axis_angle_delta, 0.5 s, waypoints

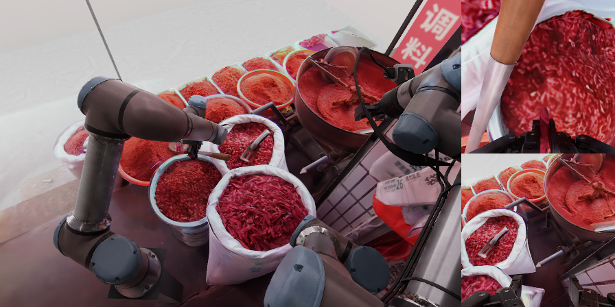R 396 -361 720, 43 6 -90, 6 -100 -4, 58. L 545 221 222, -29 11 -95, -89 33 31, 12. Camera -133 48 1297, 55 0 -84, 3 -100 3

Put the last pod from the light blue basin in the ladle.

right position: 0.0 0.0 0.1; rotation: 0.89 -0.45 0.07 0.3; gripper: 5.8
left position: 0.1 0.0 0.1; rotation: -0.15 -0.98 0.16 0.3; gripper: 1.1
